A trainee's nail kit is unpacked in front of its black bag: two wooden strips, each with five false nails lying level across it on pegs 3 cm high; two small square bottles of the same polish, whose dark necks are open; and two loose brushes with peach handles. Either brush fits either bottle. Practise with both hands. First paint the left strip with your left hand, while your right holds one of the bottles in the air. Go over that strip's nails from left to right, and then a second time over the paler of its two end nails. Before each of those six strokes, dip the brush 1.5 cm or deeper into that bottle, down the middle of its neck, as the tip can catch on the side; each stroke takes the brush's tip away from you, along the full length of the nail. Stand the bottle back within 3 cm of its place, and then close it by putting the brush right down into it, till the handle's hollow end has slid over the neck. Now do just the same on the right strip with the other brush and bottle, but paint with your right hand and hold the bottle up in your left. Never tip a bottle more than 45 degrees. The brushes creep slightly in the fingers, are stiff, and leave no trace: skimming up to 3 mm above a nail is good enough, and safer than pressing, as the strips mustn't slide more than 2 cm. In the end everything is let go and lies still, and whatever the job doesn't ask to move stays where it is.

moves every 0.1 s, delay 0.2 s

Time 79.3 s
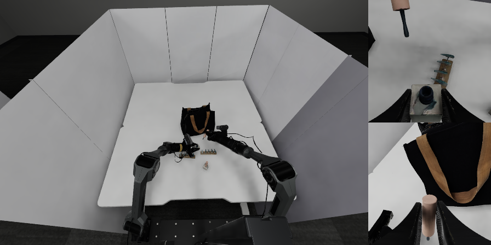C551 R535696386435534568576537554013 L523726375583550524529498404027

R460491475525469484490 L496499506
R472502480517479489490 L499497506
R481512485510487492490 L499496506
R490512493505495496490 L499496506
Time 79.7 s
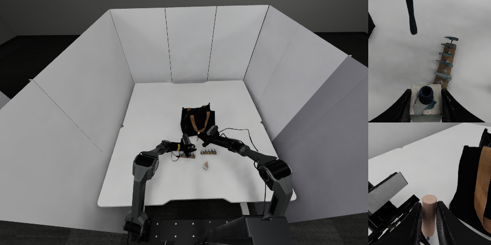C551 R523694378421532551556506583013 L521729375582553522527498404027

R495508499 L499496506
R498503501 L499496506
L500496505
R499497500 L500496503
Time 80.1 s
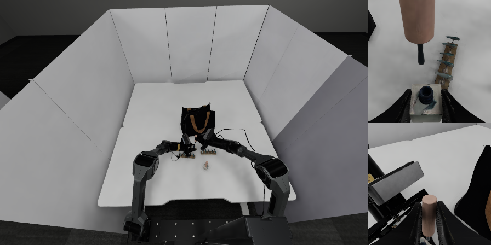C551 R520698377420534549552501585013 L521729376581553523528499404027

R499497500 L500497502
R499497500 L500498501
R499497500 L500498501
R499497500 L500498500
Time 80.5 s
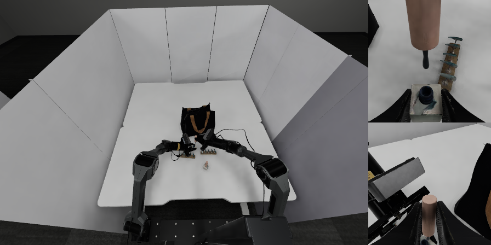C551 R520698377420534549553501585013 L521728377581554524528500404027

R499498500
R499498500
hold
R499501500
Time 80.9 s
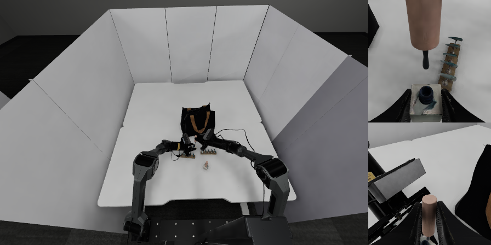C551 R520698377419533549552501585013 L521728377581553524528500404027

R498503501500501501490
R496509499
R495515498
R496516496
R498515496
R499511497
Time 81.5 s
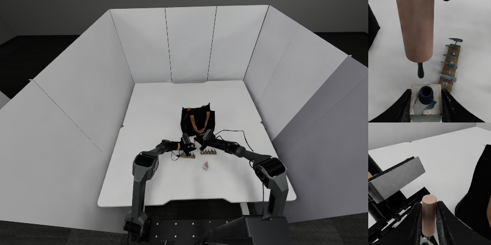C551 R519700377420532550553501585013 L521728377581553524528500404027

R499507497
R499505497
R499504497
R499504497
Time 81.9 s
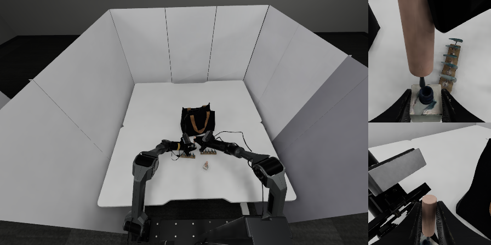C551 R519701377420532550553501585013 L521728377581553524528500404027

R500505497
R500504497
R500503498
hold
hold
